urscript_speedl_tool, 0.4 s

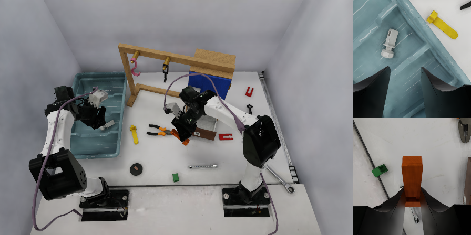R 35 811 404, -52 83 -17, 31 37 87, 22. L -336 778 471, 37 77 52, 80 1 -59, 48. Camera 942, 1 85 53, 100 -1 0

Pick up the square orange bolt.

speedl(in_tool([0.001, 0.005, -0.034, 0.04, 0.21, 0.24]), a=5) # right
rq_move(255) # right
speedl(in_tool([0.034, 0.112, 0.015, 0.03, 0.25, -0.13]), a=5) # left
rq_move(120) # left
